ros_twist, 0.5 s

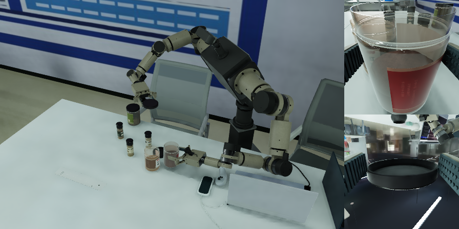R 507 35 287, -6 99 -12, -100 -6 1, 72. L 456 267 109, 58 -79 -20, -80 -60 1, 76. Camera 927 1531 1276, -29 -77 -56, -94 35 0

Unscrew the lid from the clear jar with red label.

right_twist: {linear: {x: 0.000, y: 0.000, z: 0.000}, angular: {x: 0.00, y: 0.00, z: 0.00}}
right_gripper: {position: 0.033}
left_twist: {linear: {x: 0.007, y: 0.048, z: -0.026}, angular: {x: 0.05, y: 0.03, z: 0.15}}
left_gripper: {position: 0.068}
